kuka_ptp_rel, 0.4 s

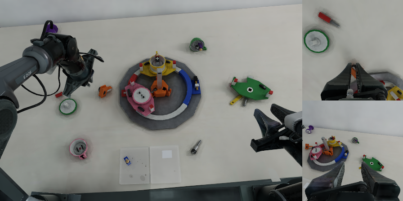R joints 12 17 -17 4 31 -3, 183 -256 223, 87 24 -42, 26 -97 -2, 37. L joints -7 113 -73 0 49 -75, 380 220 78, 15 1 -99, 87 -48 12, 12. Camera 2 0 695, 43 2 -90, -4 -100 -4

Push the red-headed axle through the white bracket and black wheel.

R: GRIP(36.2)
L: PTP_REL {A1 7.68, A2 0.05, A3 0.60, A4 -5.09, A5 0.57, A6 -4.21}
L: GRIP(11.5)
